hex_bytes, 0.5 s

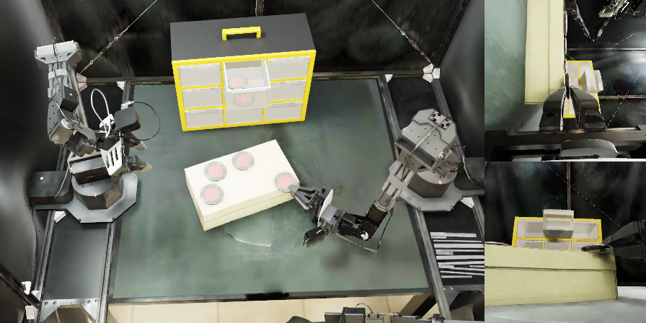R 137 1165 693, -84 0 54, -1 -100 -1, 11. L -230 997 681, 68 71 18, -27 1 96, 61. Camera 1264, 0 83 56, 100 0 0

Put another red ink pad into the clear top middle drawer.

78EC829C79F58FB6F8FFF800800800800800800000
